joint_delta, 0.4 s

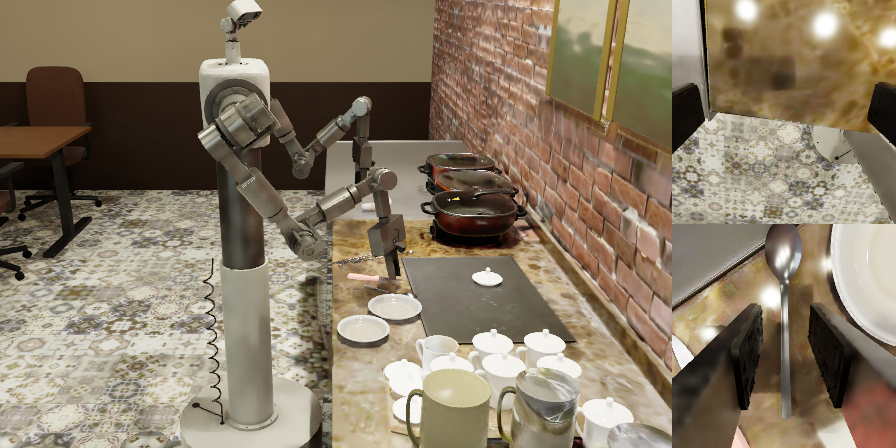R joints 124 -106 -97 -78 -19 106 47, 463 -180 70, 17 -13 -98, -62 -78 -1, 25. L joints -118 -89 106 -107 -12 135 -22, 472 415 187, -3 0 -100, 0 -100 0, 94. Torso joints 371. Base. Head -25 49. Camera -20 -2005 922, 15 93 -34, 99 -16 0

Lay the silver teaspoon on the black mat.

R485524450543548454560499 E500500
